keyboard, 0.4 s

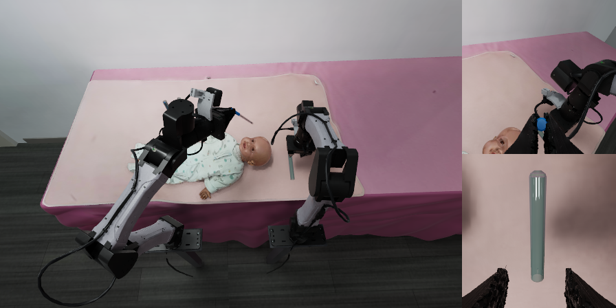R 258 844 493, 0 100 1, 100 0 -4, 42. L -1 540 456, 72 21 67, 70 -32 -64, 7. Camera 941, 0 86 51, 100 0 0

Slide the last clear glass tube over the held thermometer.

R> f49 s1 i1 x1 L> x7
